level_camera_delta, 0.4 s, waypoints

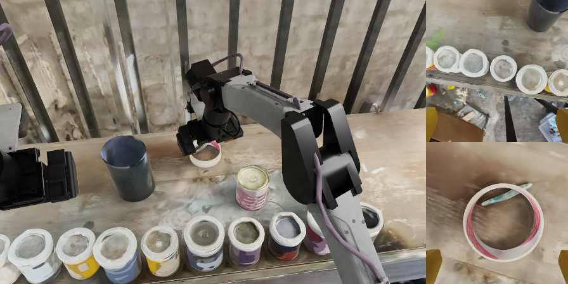R -14 610 615, -16 94 30, 90 1 44, 94. L -254 369 282, -15 88 45, 96 3 27, 94. Camera 679, 0 70 71, 100 0 0

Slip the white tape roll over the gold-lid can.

R500500500500500500500 L497506507500500497501
